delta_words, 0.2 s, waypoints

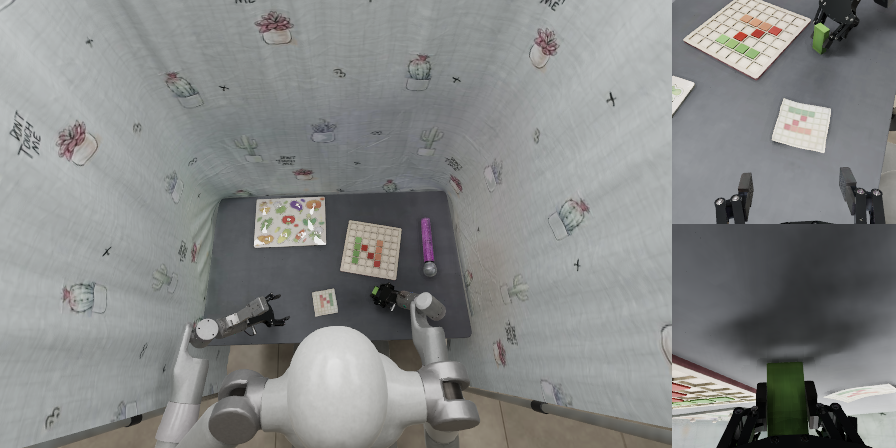R 137 1261 230, -56 77 30, -47 0 -88, 28. L -195 1126 157, 73 58 36, 45 0 -89, 71. Camera 1294, -1 93 37, 100 1 0

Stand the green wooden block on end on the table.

R left 1 down 7 near 1 tipaway 0 close 28 L right 0 tipaway 0
